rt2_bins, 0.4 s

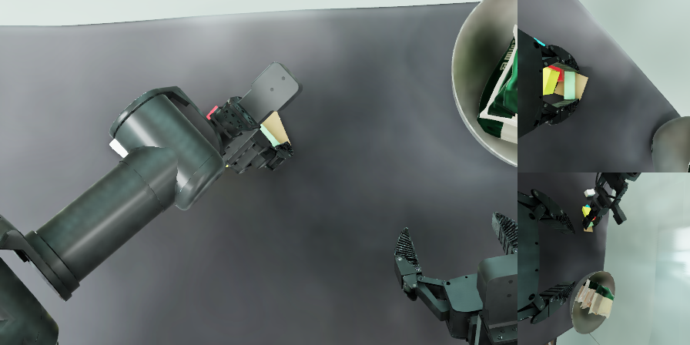R 268 -235 210, 81 9 -58, 13 -99 2, 105. L 439 -19 20, 28 -33 -90, -78 -62 -1, 66. Camera 153 6 1215, 18 -1 -98, -5 -100 0

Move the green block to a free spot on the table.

0 128 128 128 128 128 128 0 128 128 128 127 127 128 114
